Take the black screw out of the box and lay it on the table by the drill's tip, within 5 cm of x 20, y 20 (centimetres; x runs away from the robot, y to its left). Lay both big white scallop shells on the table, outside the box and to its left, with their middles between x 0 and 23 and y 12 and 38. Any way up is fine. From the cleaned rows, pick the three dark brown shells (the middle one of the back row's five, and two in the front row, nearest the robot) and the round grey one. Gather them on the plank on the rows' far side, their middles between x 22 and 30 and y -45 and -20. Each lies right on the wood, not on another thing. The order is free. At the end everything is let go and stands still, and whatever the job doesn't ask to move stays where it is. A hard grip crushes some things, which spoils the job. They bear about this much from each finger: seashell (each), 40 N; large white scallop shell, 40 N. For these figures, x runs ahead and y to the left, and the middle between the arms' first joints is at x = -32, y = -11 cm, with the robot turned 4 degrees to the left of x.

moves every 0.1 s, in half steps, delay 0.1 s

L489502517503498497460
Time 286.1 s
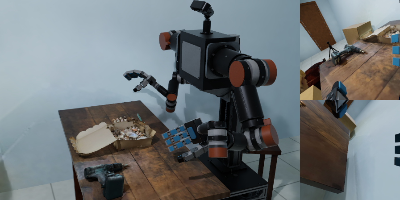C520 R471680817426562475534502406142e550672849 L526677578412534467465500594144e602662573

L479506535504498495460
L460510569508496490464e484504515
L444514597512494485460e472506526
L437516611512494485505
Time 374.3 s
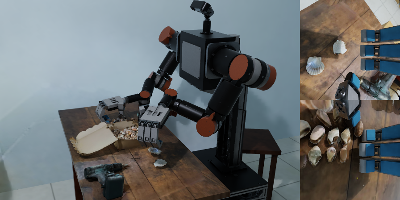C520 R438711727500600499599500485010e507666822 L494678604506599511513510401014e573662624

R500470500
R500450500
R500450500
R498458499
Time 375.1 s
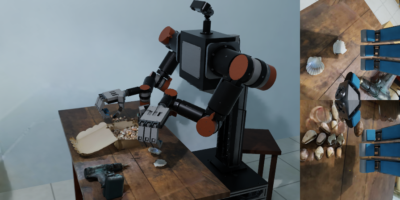C520 R438699727500600499599500485010e505666823 L494678604506599511513510401014e573662624

hold
R485510499500494500500
R471518498500488500500
R458530500501482503500
R452542498501478503500
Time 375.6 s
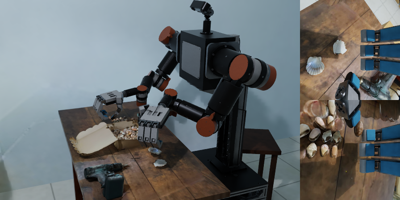C520 R434703726501600498600499494010e502664825 L494678604506599511513510401014e573662624

R465538502504486501500
R480530503504494501500
R492518499
R497510501
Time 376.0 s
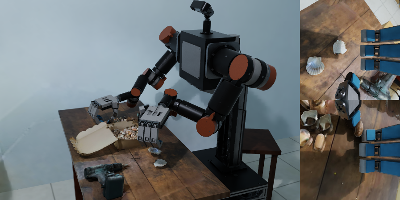C520 R429709726500600499600500501010e497661826 L494678604506599511513510401014e573662624

hold
hold
hold
hold
R500496500500500500518
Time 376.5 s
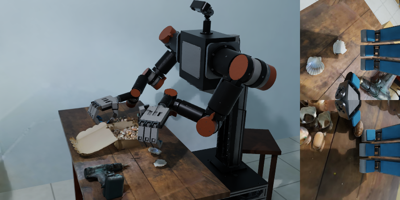C520 R429710726500600499600500501010e497661826 L494678604506599511513510401014e573662624

R500494500500500500518
R500496500498500499508
hold
hold
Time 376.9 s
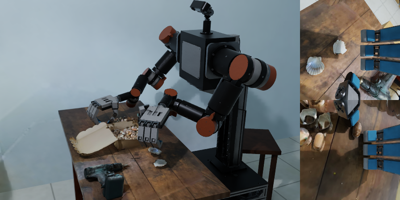C520 R429709726500600499600500501024e497661826 L494678604506599511513510401014e573662624

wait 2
R499486502500500500511
R499474502500500500511
R517460500500498500506
R536452500501496503500
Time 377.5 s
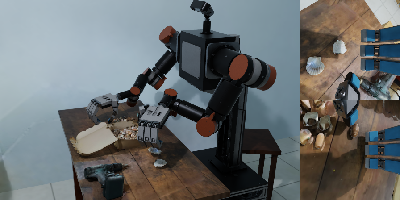C520 R429705726500600500600500502033e497661828 L494678604506599511513510401014e573662624

R572464500501490503500
R602478500501486503500
R616488501503486503500
R625494500503484503500
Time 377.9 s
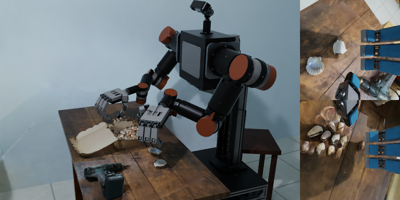C520 R446698726497600502599503509035e503665833 L494678604506599511513510401014e573662624

R621496501503484503500
R612496502503486503500
R580496501501490503500
R551498501501494503500
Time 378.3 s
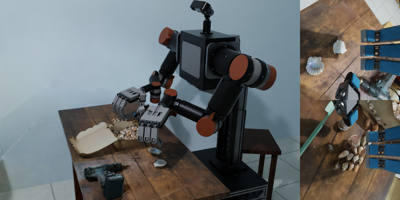C520 R470697727493600503598506520035e512669838 L494678604506599511513510401014e573662624

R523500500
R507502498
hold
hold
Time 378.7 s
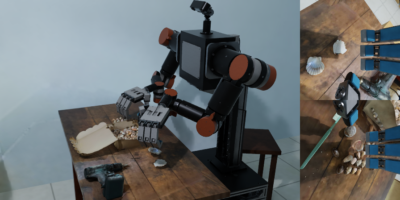C520 R475697727492600504597507522035e514669839 L494678604506599511513510401014e573662624

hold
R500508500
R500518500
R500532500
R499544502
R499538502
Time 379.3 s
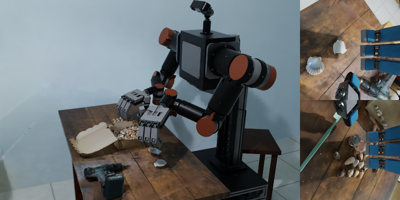C520 R475703727493600503597507522035e514669839 L494678604506599511513510401014e573662624

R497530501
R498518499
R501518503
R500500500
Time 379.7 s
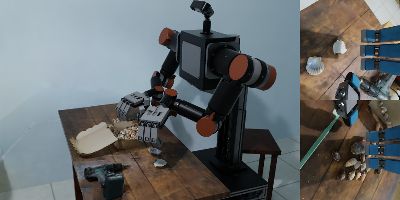C520 R474706726492600503597508522035e514669839 L494678604506599511513510401014e573662624

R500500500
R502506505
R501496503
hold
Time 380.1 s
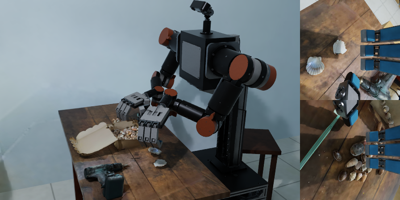C520 R475705726492600504597507522035e514669839 L494678604506599511513510401014e573662624

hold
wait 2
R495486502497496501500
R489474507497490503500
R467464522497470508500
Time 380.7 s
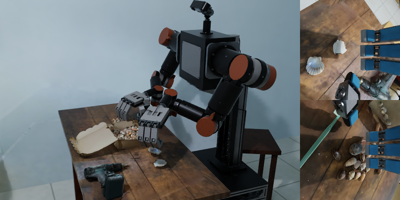C520 R474703727492600503597507525035e511667842 L494678604506599511513510401014e573662624

R449460537498454512500
R445472542502462513500
R452486534502470511500
R473494516501484509500
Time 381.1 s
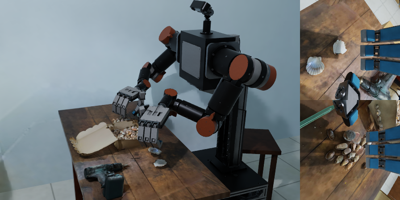C520 R466696733487599496584513553035e495655854 L494678604506599511513510401014e573662624

R483498507502498507500
hold
hold
hold
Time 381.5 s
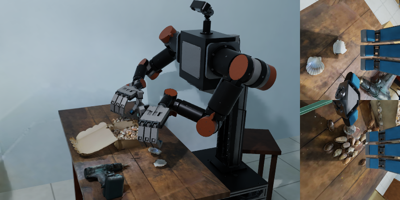C520 R464696734484599496583515554035e491651855 L494678604506599511513510401014e573662624

R500510500
R500518500
R501532498
R501544496
R503540499501500503500
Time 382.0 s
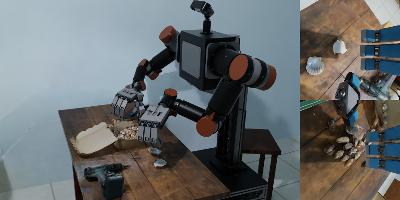C520 R464702734484599496583515554035e491651854 L494678604506599511513510401014e573662624

R502530501
R500518500
R500510500
R500504500
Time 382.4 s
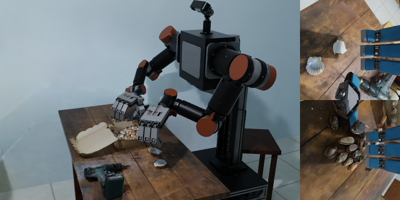C520 R464707734483598497583516554035e491652852 L494678604506599511513510401014e573662624

hold
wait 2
R501502498500500500493
R501502498500500500493
R500502500500500500487
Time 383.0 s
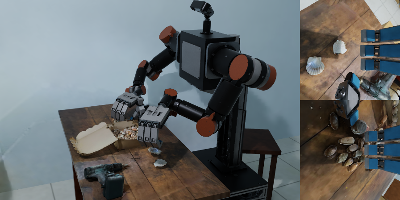C520 R464707733483598497583516554028e491652852 L494678604506599511513510401014e573662624

R500502500500500500493
R500496500500500500496
R500490500500500500495
R500468500
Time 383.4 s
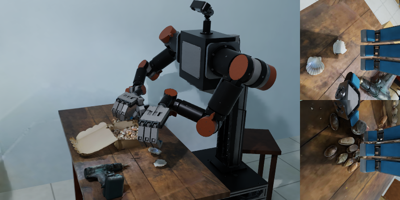C520 R464707733483598497583516554013e491652853 L494678604506599511513510401014e573662624

R500450500
R500452500
R500458500
R498478499
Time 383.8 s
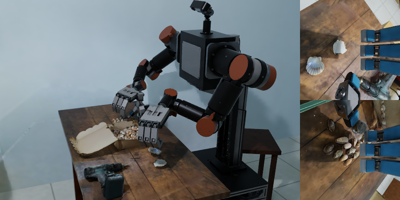C520 R464698734483598497583516554014e491651855 L494678604506599511513510401014e573662624

R498496499
hold
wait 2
R482502502500506500500
R463504504500510500500
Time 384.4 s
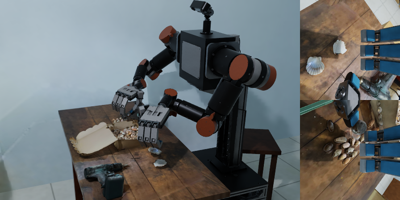C520 R463696734483598497583516553014e491652855 L494678604506599511513510401014e573662624

R430510507500520500500
R399514510500530500500
R385518512499532497500
R377518511501534498500
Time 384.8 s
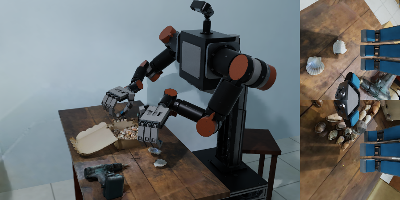C520 R442700736483599500592516535014e492654850 L494678604506599511513510401014e573662624

R392520510500530500500
R413524507498526499500
R444526503500516500500
R475524499500508500500
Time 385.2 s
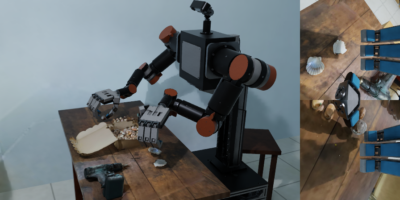C520 R423705738484599503597515517014e490655842 L494678604506599511513510401014e573662624

R489516500
R498510499
R500506500
hold
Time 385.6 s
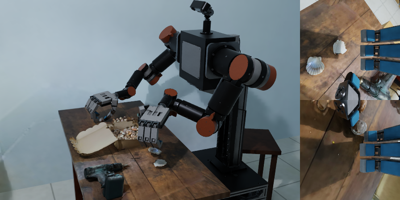C520 R422707738484599504598515515014e490655839 L494678604506599511513510401014e573662624

hold
hold
R500500500500500500529
R500500500500500500529
R500500500500500500512
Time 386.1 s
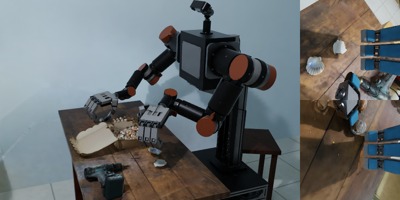C520 R422707738484599504598515515038e490655839 L494678604506599511513510401014e573662624

hold
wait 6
R500480500
R500460500
R500454500
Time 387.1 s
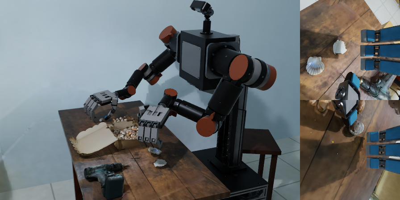C520 R422704738483599504598516515039e490655840 L494678604506599511513510401014e573662624

R502454501
R502474501
R500494500
hold
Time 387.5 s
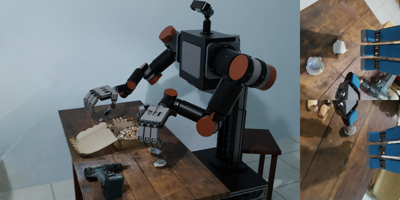C520 R422697738484599504598515515039e491655842 L494678604506599511513510401014e573662624

hold
R517500506498496499478
R535502510498492499478
R567508522496488499506
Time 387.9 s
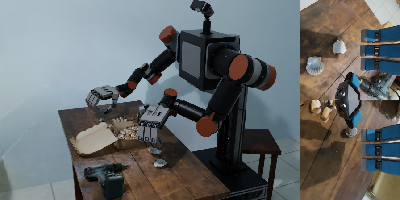C520 R425697739484599503597515517014e491655845 L494678604506599511513510401014e573662624

R594508527492482497500
R603510533493480495500
R602510535493482495500
R574510524494486498500
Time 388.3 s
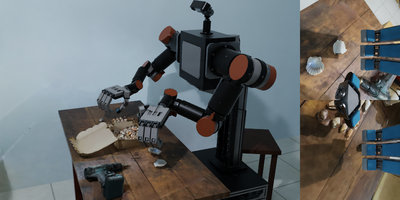C520 R445698744487599495595514529017e496654857 L494678604506599511513510401014e573662624

R547508517496490499500
R523504508
R505502504
hold
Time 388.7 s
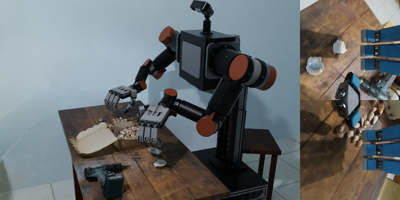C520 R453699747488599492593514534017e498653863 L494678604506599511513510401014e573662624

hold
R499510504
R497520509
R493524513
R493524513
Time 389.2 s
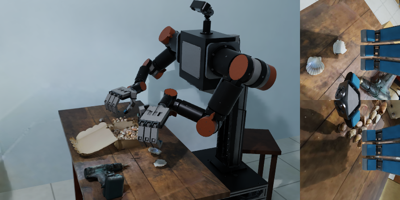C520 R453703749488599491593514534017e498653863 L494678604506599511513510401014e573662624

R497526508
R499528502
R500518500
R500508500
